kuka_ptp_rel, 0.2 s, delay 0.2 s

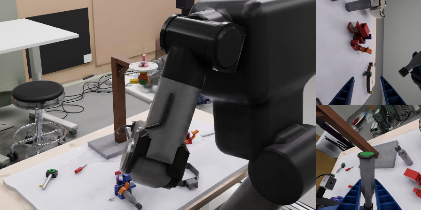R joints 17 -62 23 -125 1 5 -8, 339 -166 185, 74 55 -39, 22 -75 -62, 20. L joints -8 25 -38 -95 -92 -29 -96, 307 -70 105, 35 -86 -36, 4 -37 93, 39. Camera -554 884 768, 65 -65 -40, -71 -70 0

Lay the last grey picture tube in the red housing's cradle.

R: PTP_REL {A1 -1.89, A2 1.60, A3 0.75, A4 -1.61, A5 -1.39, A6 8.40, A7 0.44}
R: GRIP(0.0)
L: PTP_REL {A1 0.01, A2 -0.03, A3 0.02, A4 0.03, A5 0.05, A6 0.01, A7 0.00}
L: GRIP(38.3)
